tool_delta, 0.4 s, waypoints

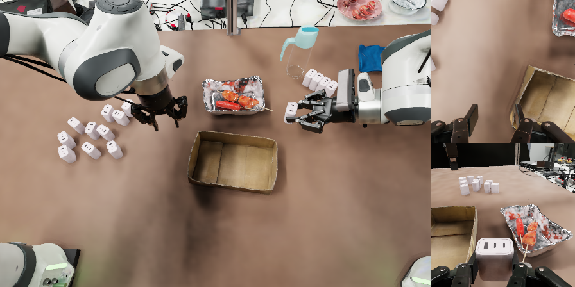R 194 645 433, -86 45 25, 28 0 96, 44. L -168 590 370, -1 100 -2, 99 1 16, 54. Camera 782, -5 89 46, 100 5 0

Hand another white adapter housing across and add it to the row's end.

R423626389468501516460 L535359545498502477499
